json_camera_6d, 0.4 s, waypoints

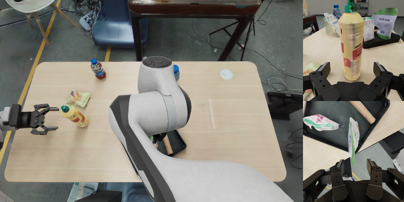R -12 132 630, -8 68 73, 87 41 -29, 46. L -453 84 808, 94 -2 34, 15 91 -38, 85. Camera 895, -1 -39 -92
{"right": {"position": [-0.012, 0.132, 0.630], "rotation": [0.495, -0.606, 0.623, 0.865, 0.407, -0.292], "gripper": 0.046}, "left": {"position": [-0.453, 0.084, 0.808], "rotation": [0.303, -0.410, -0.860, 0.153, 0.912, -0.381], "gripper": 0.085}}

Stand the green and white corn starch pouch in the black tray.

{"done": true}
